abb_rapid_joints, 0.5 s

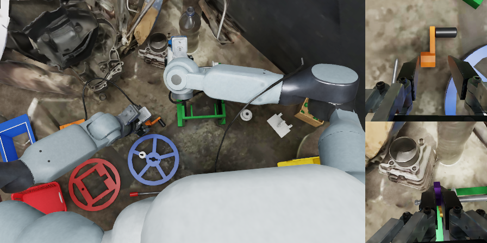R joints -7 73 -59 86 111 -5 70, 549 25 234, 56 0 -83, -5 -100 -3, 7. L joints 29 -37 55 -90 -44 27 5, 359 162 69, 23 -35 -91, -83 -56 0, 35. Camera 104 48 1194, 22 -2 -98, -9 -100 0
T_ROB_R: MoveAbsJ [-6.5,73.5,-59.1,85.6,110.6,-4.8,70.0], vmax, fine, tool0;
T_ROB_R: g_MoveTo 6.9;
T_ROB_L: MoveAbsJ [29.2,-36.9,55.4,-90.4,-44.0,27.0,4.5], vmax, fine, tool0;
T_ROB_L: g_MoveTo 35.2;

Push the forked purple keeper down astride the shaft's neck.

T_ROB_R: MoveAbsJ [-6.4,73.8,-60.9,84.5,110.8,-3.4,68.6], vmax, fine, tool0;
T_ROB_R: g_MoveTo 0.0;
T_ROB_L: g_MoveTo 34.2;
